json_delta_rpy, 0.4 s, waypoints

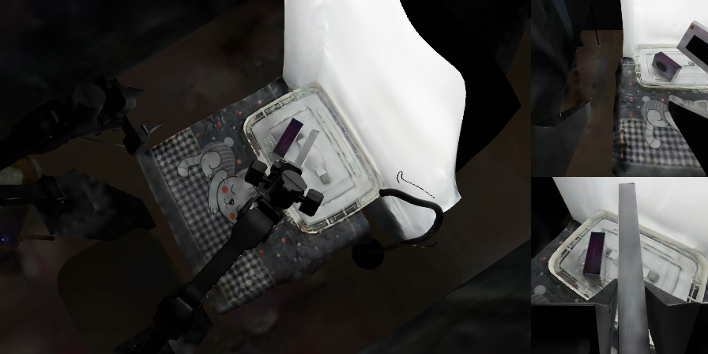R 574 -47 174, 59 34 -73, 50 -87 0, 16. L 358 245 277, 77 -1 -64, -1 -100 0, 85. Camera 413 -182 1284, 9 14 -99, 85 -52 0

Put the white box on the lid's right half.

{"right": {"position": {"x": 50.5, "y": -78.0, "z": -11.1}, "rotation": {"roll": 2.6, "pitch": -2.9, "yaw": -19.4}, "grip": 0.00}}
